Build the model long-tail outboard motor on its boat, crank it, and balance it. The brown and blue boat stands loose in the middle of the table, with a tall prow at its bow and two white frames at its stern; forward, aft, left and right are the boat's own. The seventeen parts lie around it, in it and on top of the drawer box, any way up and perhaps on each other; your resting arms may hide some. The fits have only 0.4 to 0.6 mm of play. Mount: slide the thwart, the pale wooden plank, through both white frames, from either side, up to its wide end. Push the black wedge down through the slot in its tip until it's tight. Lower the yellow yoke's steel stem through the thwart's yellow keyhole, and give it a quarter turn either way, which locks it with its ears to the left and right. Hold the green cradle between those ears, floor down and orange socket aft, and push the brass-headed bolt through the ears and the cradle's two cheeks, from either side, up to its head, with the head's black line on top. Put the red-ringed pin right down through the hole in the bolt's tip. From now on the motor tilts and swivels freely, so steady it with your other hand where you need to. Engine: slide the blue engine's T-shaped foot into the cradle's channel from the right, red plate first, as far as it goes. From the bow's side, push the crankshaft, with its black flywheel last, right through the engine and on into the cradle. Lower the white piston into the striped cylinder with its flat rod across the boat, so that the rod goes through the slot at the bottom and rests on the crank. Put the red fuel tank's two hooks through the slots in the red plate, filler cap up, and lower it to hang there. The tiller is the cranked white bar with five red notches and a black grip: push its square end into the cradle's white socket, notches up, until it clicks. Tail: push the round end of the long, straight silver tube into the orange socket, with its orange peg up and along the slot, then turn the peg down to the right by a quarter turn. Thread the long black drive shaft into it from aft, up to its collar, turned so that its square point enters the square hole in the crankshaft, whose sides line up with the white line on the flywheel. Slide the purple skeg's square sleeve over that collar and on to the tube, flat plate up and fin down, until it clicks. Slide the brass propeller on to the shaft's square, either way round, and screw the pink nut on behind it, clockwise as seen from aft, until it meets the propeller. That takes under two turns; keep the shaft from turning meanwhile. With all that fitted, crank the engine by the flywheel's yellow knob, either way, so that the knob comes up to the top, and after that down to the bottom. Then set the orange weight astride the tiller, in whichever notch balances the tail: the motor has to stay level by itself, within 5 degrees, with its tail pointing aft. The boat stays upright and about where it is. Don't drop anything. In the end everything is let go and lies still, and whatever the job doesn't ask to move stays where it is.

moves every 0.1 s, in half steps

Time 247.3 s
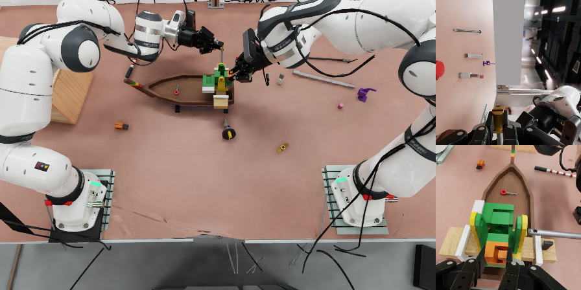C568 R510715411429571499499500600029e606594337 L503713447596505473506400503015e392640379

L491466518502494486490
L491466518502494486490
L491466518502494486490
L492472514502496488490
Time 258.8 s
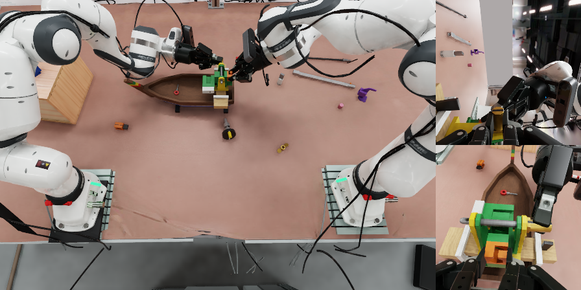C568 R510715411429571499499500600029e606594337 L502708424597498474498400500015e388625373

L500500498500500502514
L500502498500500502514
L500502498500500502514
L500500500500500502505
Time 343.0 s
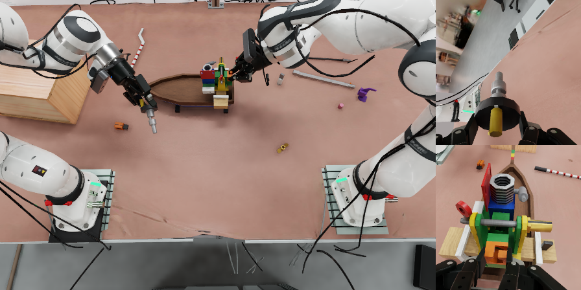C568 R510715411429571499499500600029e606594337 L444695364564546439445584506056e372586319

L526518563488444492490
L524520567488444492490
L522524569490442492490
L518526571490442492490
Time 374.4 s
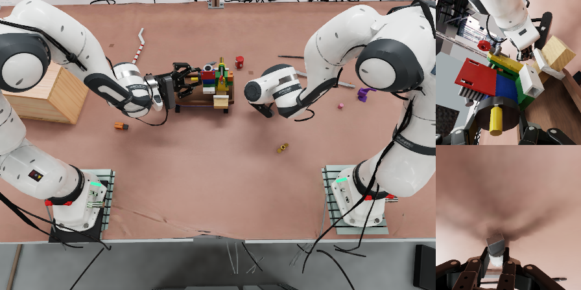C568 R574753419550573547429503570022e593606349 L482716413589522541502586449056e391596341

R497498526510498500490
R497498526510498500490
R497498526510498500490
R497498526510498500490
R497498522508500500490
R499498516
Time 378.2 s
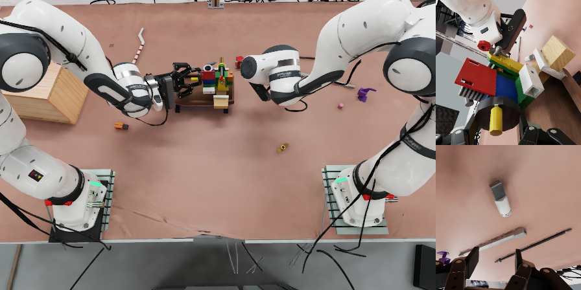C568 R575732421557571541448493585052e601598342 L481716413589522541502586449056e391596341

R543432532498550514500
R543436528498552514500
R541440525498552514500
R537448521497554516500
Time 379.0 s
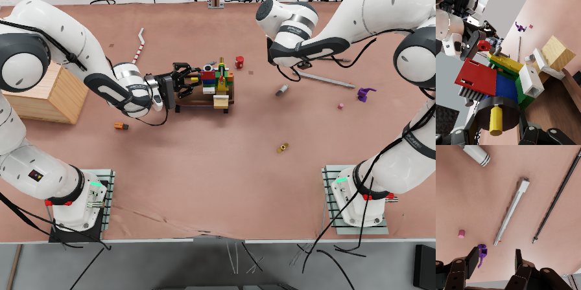C568 R592715430563577510501487599052e608596344 L481716413589522541502586449056e391596341

R517480515502556514500
R512490514502558512500
R510498514500558512500
R504506514500558512500
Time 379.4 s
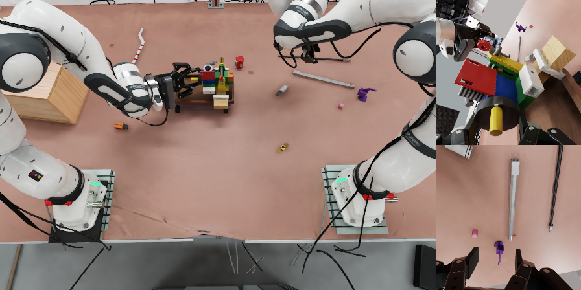C568 R598711431560579494529485595052e609596346 L481716413589522541502586449056e391596341

R502510514498558512500
R498514514498558512500
R496514514498558512500
R490518514498558510500
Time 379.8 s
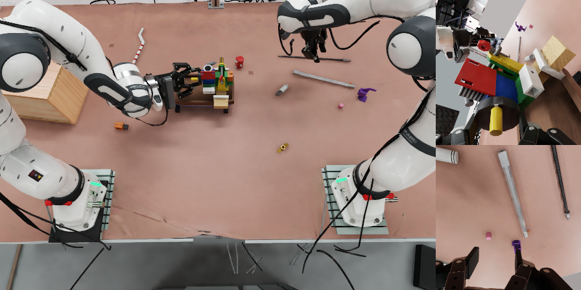C568 R602711431552582476558486580052e610599351 L481716413589522541502586449056e391596341

R488520514498558510500
R484522511498558510500
R482524511498558510500
R478528511498558510500
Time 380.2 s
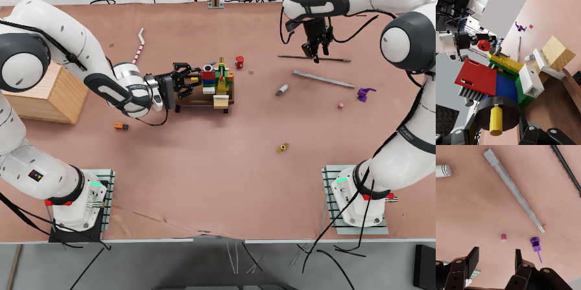C568 R603714431541583462579488559052e611603357 L481716413589522541502586449056e391596341

R476528513498556510500
R472532513498556510500
R468532513496556510500
R466534513496558510500
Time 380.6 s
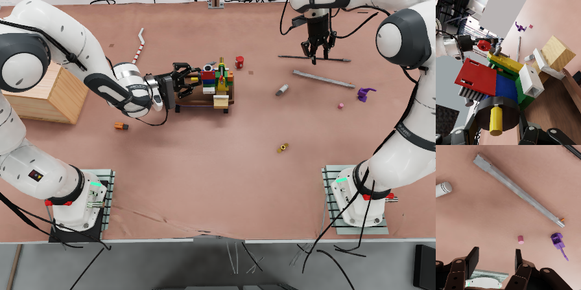C568 R603718430527583452593490535052e612606361 L481716413589522541502586449056e391596341

R463536515496558510500
R461538515494558512500
R459538515494556512500
R457538517494556512500
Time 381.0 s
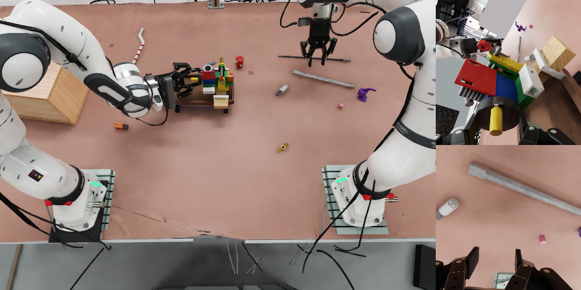C568 R600723429509582444600493506052e614609366 L481716413589522541502586449056e391596341

R455538518494556510500
R451540518494556510500
R451542522494556510500
R449544524494558512500e517528531
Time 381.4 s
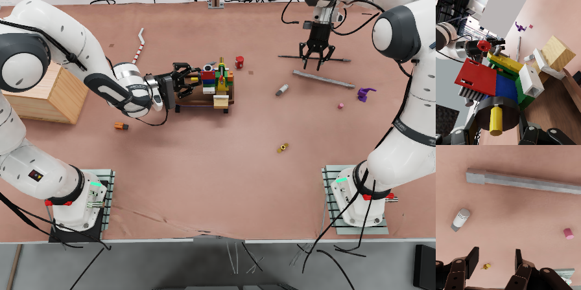C568 R596728428491579440598495479052e616612369 L481716413589522541502586449056e391596341

R449548526496558512500e519526527
R447548526494558514500
R443548520494558514500
R441546518494558514500
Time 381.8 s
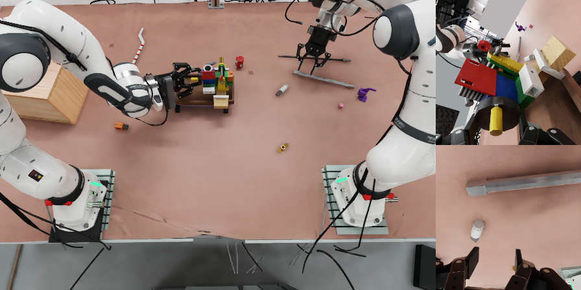C568 R591735429470575441588497453052e619615372 L481716413589522541502586449056e391596341

R441546516494556514500
R453532514498542510500
R460530511500528508500
R462526509502520506500
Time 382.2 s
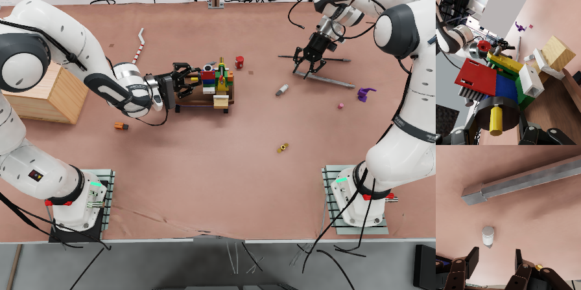C568 R587739429458572444578497438052e620616374 L481716413589522541502586449056e391596341

R462524509504516506500
R464524509504514504500
R468524509504514504500
R472522511504514504500
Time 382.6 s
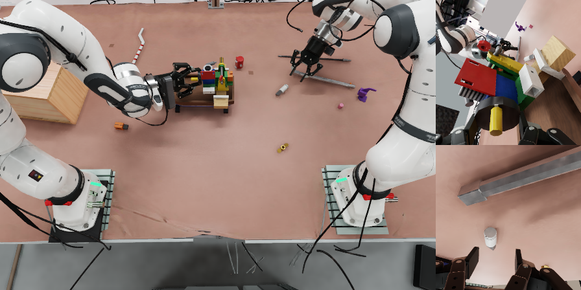C568 R583742427455571445575497434052e620616374 L481716413589522541502586449056e391596341

R472522511504512504500
R472522511504512504500
R474520513506512504500
R477516515506510504500
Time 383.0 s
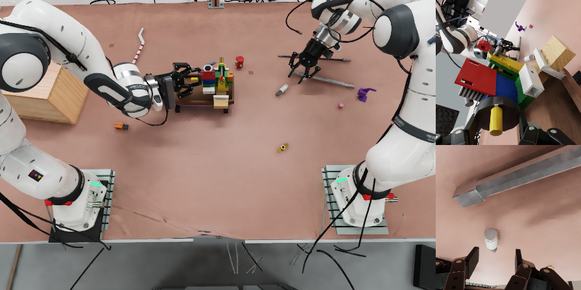C568 R582744426453570446574497432052e620616374 L481717413589522541502586449056e391596341

R481512517506508504500
R483508519506508504500
R483508519506508504500
R483508519506508504500
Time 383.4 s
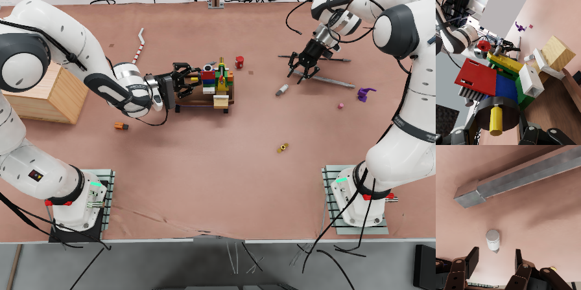C568 R581744426452570447573498431052e620616374 L481717413589522541502586449056e391596341

R487508516506504502500
R492506510
R494504504
R496502502
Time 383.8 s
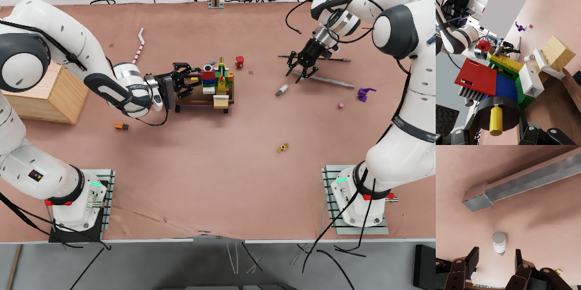C568 R580745428450571450571499429052e619617374 L481717413589522541502586449056e391596341

hold
hold
hold
hold
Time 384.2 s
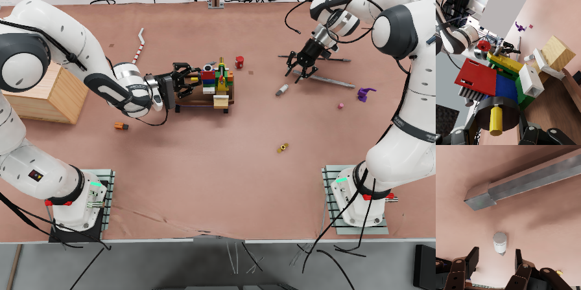C568 R579745428450571450571500430052e619617374 L481717413589522541502586449056e391596341

hold
R494512494500502502500
R486522488
R485526483502502502500
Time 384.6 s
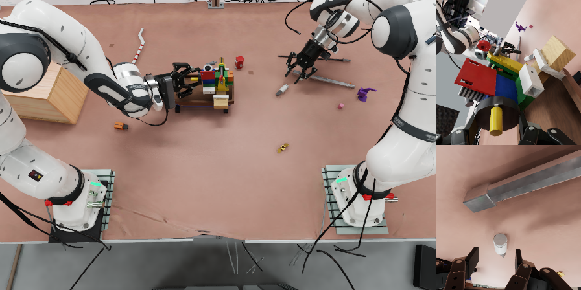C568 R579747428449570450571501429052e619617374 L481717413589522541502586449056e391596341

R485526481
R485520481
R485514485
R484512487
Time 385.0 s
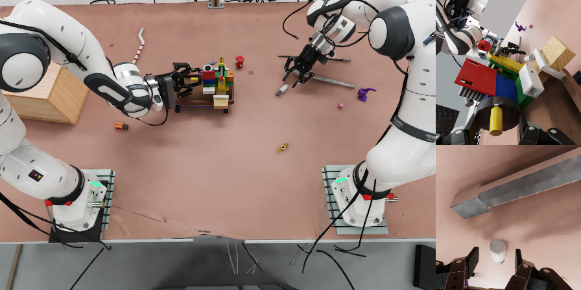C568 R577750426449571451571502429052e617618374 L481717413589522541502586449056e391596341

R486508490
R486510490
R486510488
R486508490
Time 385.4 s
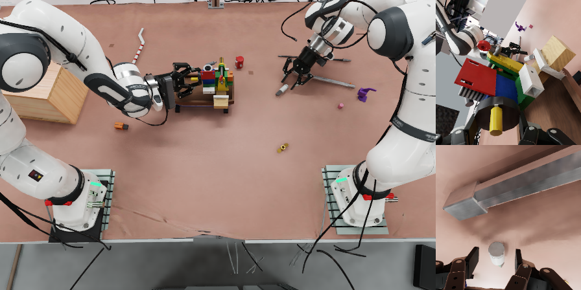C568 R576752425449571451571502429052e617618374 L481717413589522541502586449056e391596341

R490506492
R492502496
R492500498
R492498498
R492498498
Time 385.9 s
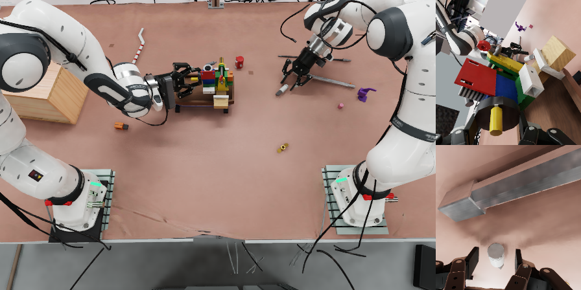C568 R575753424449571451571502429052e617618374 L481717413589522541502586449056e391596341

R494498498
hold
hold
hold
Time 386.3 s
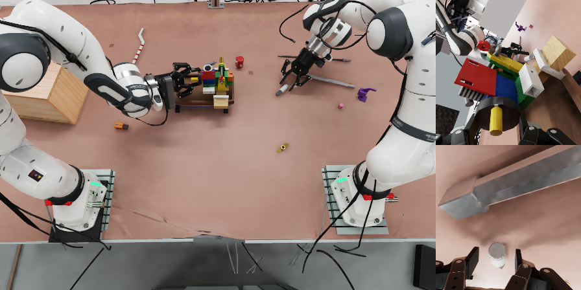C568 R574753424449571451571502430052e616618374 L481716413589522541502586449056e391596341

R502496500
R502496500
hold
hold
hold
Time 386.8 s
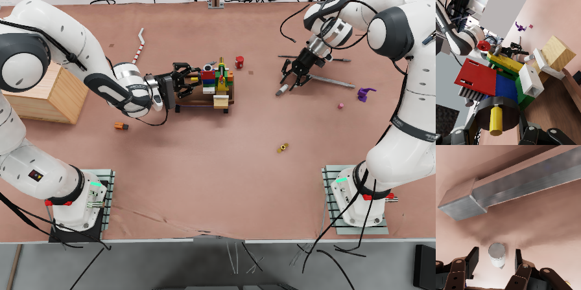C568 R575753424449571451571502429052e617618375 L481716413589522541502586449056e391596341

hold
hold
R500498498500500500460
R500498500500500500460
R502498500500500500460
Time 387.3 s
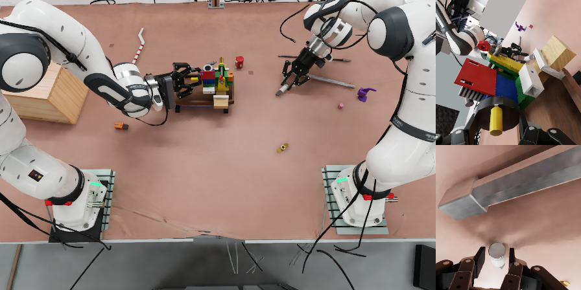C568 R574753424449571451571502429029e617618375 L481716413589522541502586449056e391596341

R500498500500500500465
R500498500500500500478
R500498500500500500478
R502498500500500500478
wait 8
R500490498
R500480498
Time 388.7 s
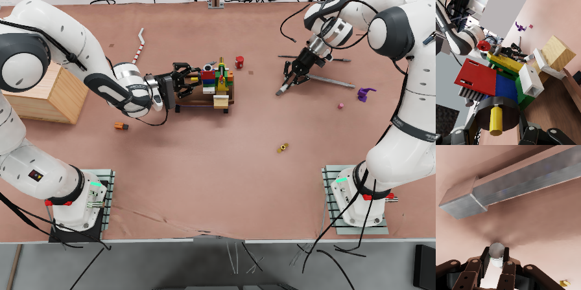C568 R575752424449571451571502429022e617617374 L481716413589522541502586449056e391596341

R500462498
R500448496
R496420494500496502490
R492398492502494502490
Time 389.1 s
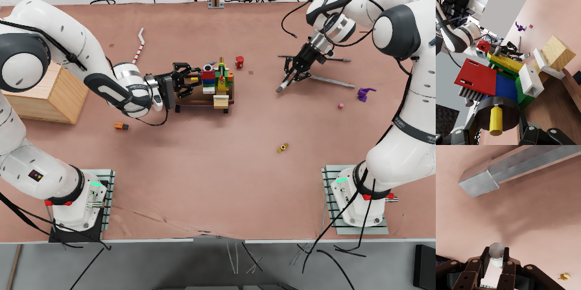C568 R573745425447570452571505430022e618614371 L481716413589522541502586449056e391596341

R482378489510482508490
R472366487517472515490
R463366483525464519490
R457372480529460521490
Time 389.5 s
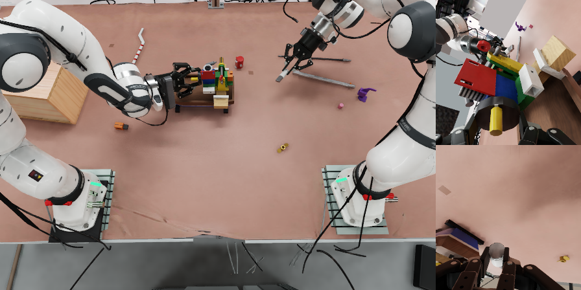C568 R568725425445570454576519438022e620605363 L481716413589522541502586449056e391596341

R453384476531458521490
R451392476531456521490
R449402476531456521490
R447406478531456521490
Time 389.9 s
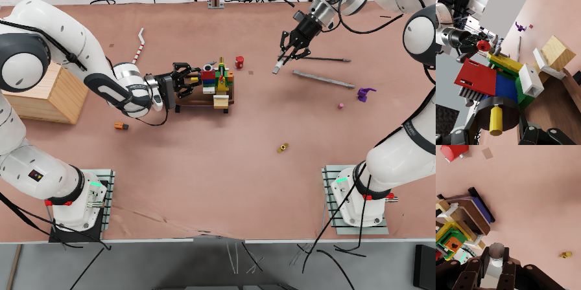C568 R559707423445570455582539458022e620598353 L481716413589522541502586449056e391596341

R445414480531456521490
R441418480531456521490
R437424484531456521490
R432426486531456523490
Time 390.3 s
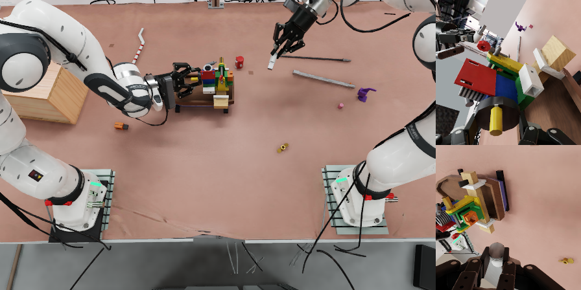C568 R551696420445571456583552480022e620595348 L481716413589522541502586449056e391596341

R430430490531458523490
R426432493531458523490
R424436493531458525490
R420438495531458525490
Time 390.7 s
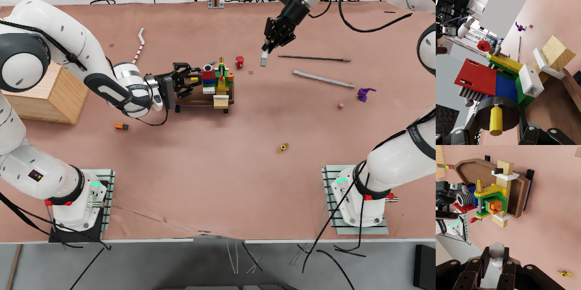C568 R541686417446572457578563507022e619593343 L481716413589522541502586449056e391596341

R418444495531460527490
R416448495531460527490
R416454497531460527490
R414458499533462527490
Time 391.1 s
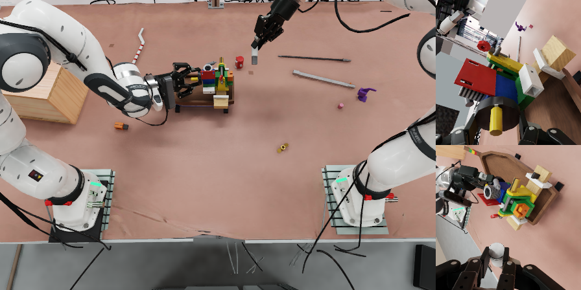C568 R529678413446572457563569536022e618592342 L481716413589522541502586449056e391596341

R414464503533462527490
R414466503533462527490
R416470503533462527490
R414474505533462527490
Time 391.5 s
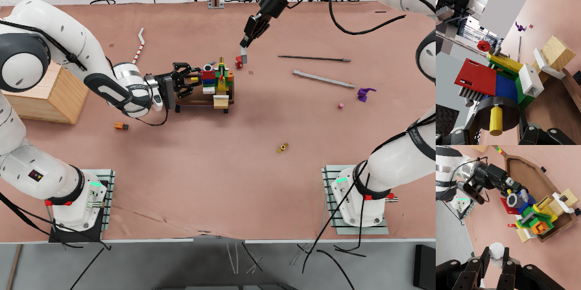C568 R519673411445573459545567559022e616592341 L481716413589522541502586449056e391596341

R416480507533462527490
R416486507533462527490
R416490509531462527490
R416494511531460527490
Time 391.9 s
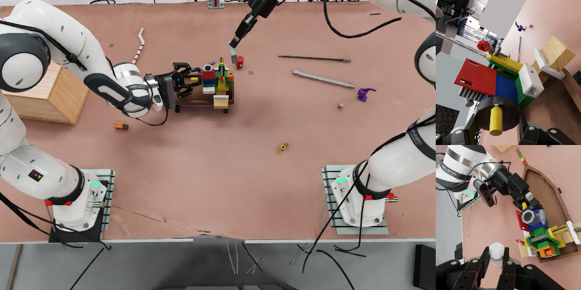C568 R510671409445573461524559577022e614593340 L481716413589522541502586449056e391596341

R417498515531460527490
R419502517531460527490
R425506519531460527490
R427508517531460525490
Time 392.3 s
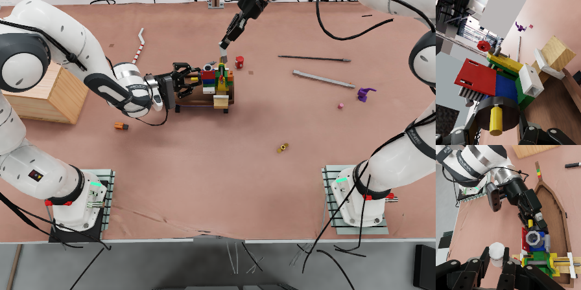C568 R502670408444573461503549587022e612594341 L481716413589522541502586449056e391596341

R433510520533462525490
R435510520533462525490
R441512520533460525490
R445514520533460523490
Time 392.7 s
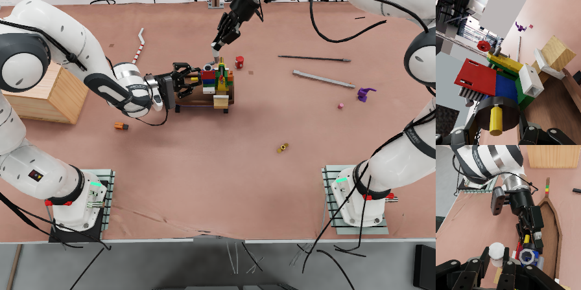C568 R496671407442573463478530593022e610595343 L481716413589522541502586449056e391596341

R451516524535460523490
R457520527535460523490
R463532527533462521490
R467540527529466519490
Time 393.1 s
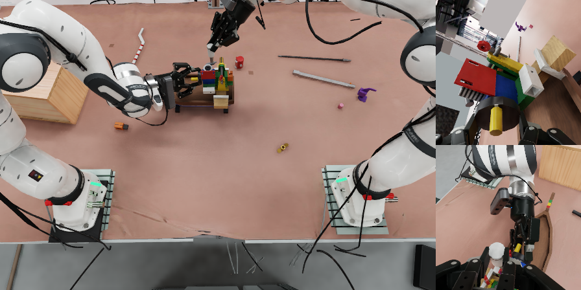C568 R493673408441572464459512591022e609596344 L481716413589522541502586449056e391596341

R471540525522474513490
R475538521514484508490
R477534519508492504490
R481532517504496502490
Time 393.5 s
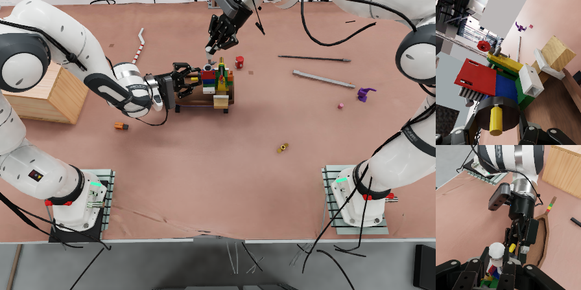C568 R491678409441572464450502587022e608597347 L481716413589522541502586449056e391596341

R483530515
R484532513
R484532513
R484530511
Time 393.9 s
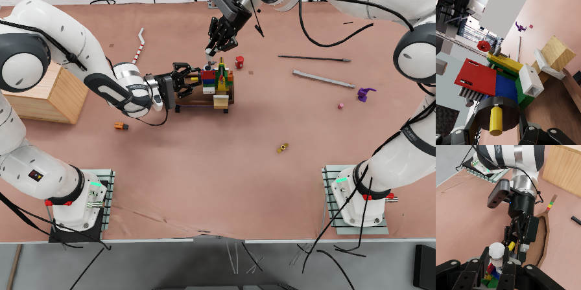C568 R491680410441572464450502587022e607598347 L481716413589522541502586449056e391596341

R484524511
R484518511
R484514511
R484512511
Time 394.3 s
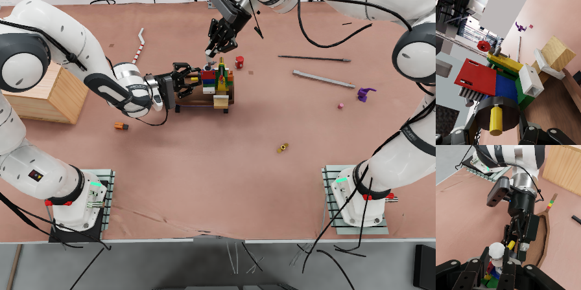C568 R491682410441573465450502587022e607598348 L481716413589522541502586449056e391596341

R486510512
R488506510
R490502510
R492498506
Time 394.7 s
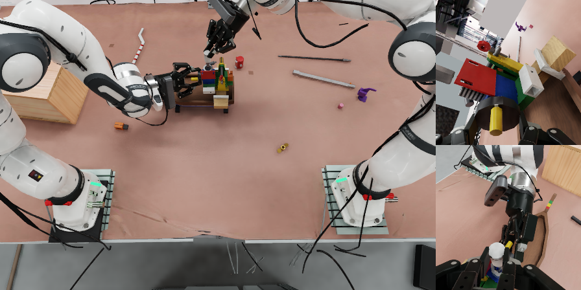C568 R489684411441572464450501586022e606599349 L481716413589522541502586449056e391596341

R496498504
hold
R504500498
R506500498
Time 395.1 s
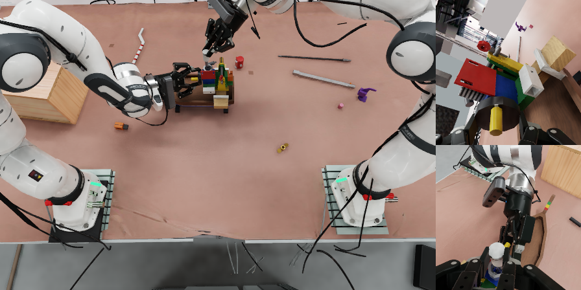C568 R488683411440572465449501586022e606600350 L481716413589522541502586449056e391596341

R506500498
R506500498
R504500498
R504500498
R504500496
R504500496
R504500496498498500490
R504502496
R504504496498496498490
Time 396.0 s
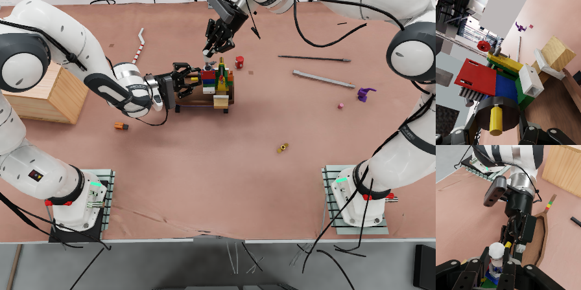C568 R489684411441572464449501586022e606600350 L481716413589522541502586449056e391596341

R502506498
R500508500498494498490
R498510502498494498490
R496510502496494498490
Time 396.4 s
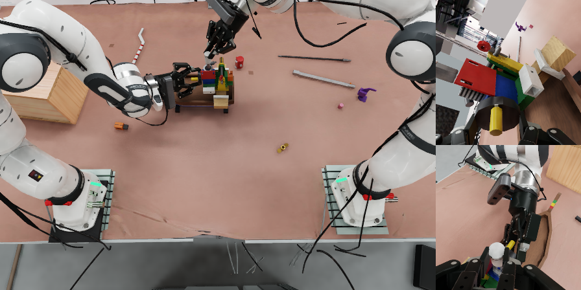C568 R490684410443573463447502585022e606600350 L481716413589522541502586449056e391596341

R494510504496496500490
R492510506
R492510506
R492508506
